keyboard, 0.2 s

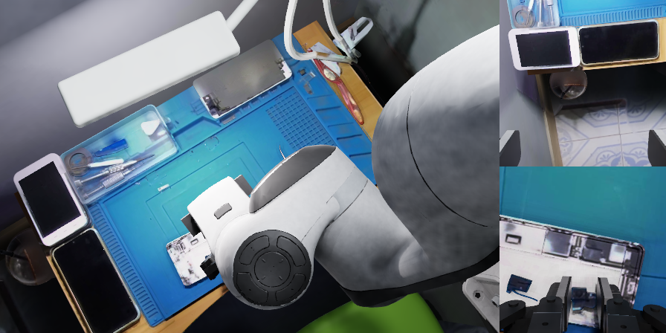R -16 825 74, -11 98 17, 80 -2 60, 18. L -301 545 58, -1 100 -2, 43 -1 -90, 85. Camera 859, 0 98 22, 100 0 0

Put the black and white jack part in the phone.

R> r2 z15
